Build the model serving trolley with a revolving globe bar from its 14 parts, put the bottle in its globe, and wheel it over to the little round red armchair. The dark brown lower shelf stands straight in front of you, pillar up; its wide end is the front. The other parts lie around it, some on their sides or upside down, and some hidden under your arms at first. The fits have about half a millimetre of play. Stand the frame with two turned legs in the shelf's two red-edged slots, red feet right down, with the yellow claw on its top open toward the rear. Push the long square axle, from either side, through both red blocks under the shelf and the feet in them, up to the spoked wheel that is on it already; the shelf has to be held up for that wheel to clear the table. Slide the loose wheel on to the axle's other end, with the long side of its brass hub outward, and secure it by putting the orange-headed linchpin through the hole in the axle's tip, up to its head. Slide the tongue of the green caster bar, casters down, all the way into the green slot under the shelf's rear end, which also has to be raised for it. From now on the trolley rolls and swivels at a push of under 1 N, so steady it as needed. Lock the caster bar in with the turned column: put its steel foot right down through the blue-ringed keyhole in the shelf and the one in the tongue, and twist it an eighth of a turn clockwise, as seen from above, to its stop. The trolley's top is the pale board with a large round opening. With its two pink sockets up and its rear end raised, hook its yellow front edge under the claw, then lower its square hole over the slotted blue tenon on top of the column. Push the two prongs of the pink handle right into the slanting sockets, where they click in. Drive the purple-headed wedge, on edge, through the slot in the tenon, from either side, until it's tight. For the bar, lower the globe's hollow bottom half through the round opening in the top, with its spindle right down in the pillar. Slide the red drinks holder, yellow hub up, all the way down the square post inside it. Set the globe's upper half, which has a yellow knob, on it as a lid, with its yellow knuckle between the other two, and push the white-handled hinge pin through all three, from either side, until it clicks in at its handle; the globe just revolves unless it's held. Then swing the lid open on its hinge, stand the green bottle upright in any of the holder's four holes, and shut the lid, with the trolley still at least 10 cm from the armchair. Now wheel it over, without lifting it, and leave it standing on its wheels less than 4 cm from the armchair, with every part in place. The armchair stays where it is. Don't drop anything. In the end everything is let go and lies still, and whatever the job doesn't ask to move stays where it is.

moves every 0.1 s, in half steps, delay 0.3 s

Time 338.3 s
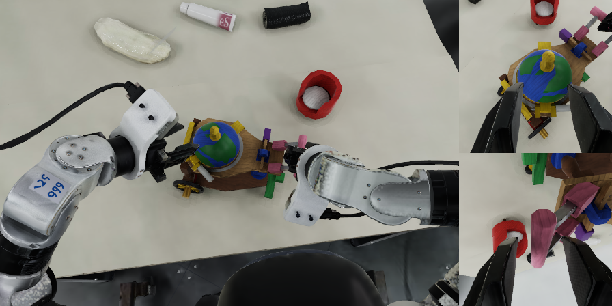C568 R529636306492586551404480519035e576584271 L486618306563559551563500422036e439605250

hold
hold
R500500500500498500493
R500500500500498500493
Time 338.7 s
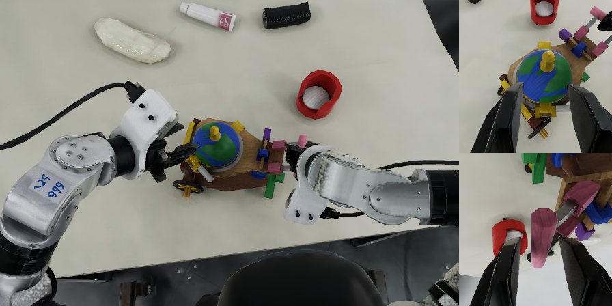C568 R529636306492586551404479519031e576584271 L486618306563559551563500422036e439605250

hold
hold
hold
hold
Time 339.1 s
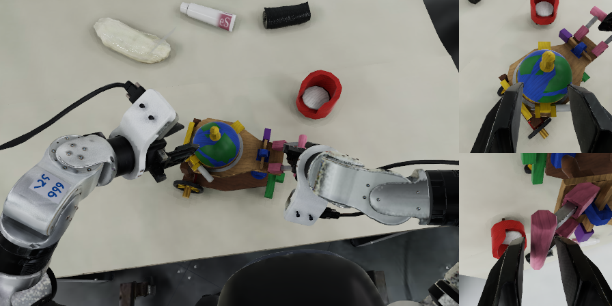C568 R529636306492586551404480518025e576584271 L486618306563559551563500422036e439605250

R500500502500502500485
R500500500500502500485
R500500500500500500493
hold
hold
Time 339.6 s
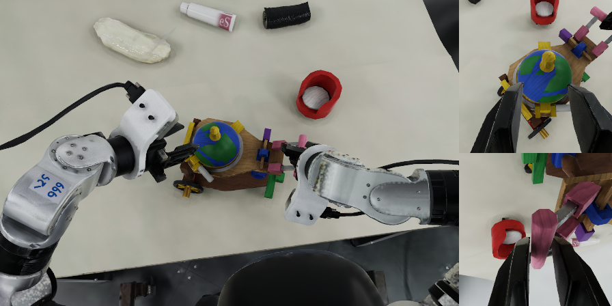C568 R529636306492585551404480518016e576584271 L486618306563559551563500422036e439605250

hold
R500500500500500500504
hold
hold
hold
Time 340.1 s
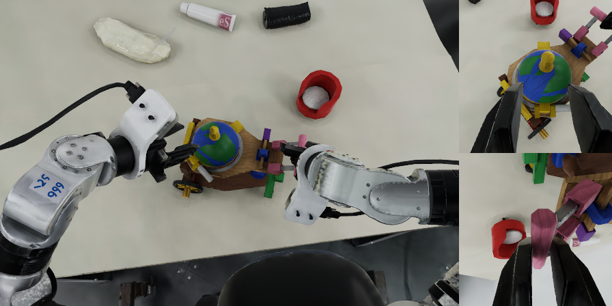C568 R529636306492585551404480519013e576584271 L486618306563559551563500422036e439605250

R504500502
R507500505500496500500
R517502510500492500500
R522502515500490500500
R530502520500486498500
